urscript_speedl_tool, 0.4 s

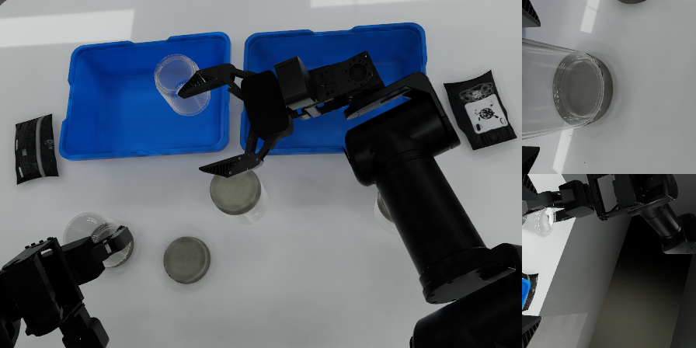R -212 584 249, -97 8 -22, -24 -28 93, 100. L -414 780 153, -14 87 48, -95 1 -30, 100. Camera 841, -15 94 31, 99 16 0

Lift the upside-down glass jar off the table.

speedl(in_tool([0.000, 0.000, 0.000, 0.00, 0.00, 0.00]), a=5) # right
rq_move(0) # right
speedl(in_tool([-0.002, -0.001, 0.033, -0.01, 0.01, 0.00]), a=5) # left
rq_move(113) # left
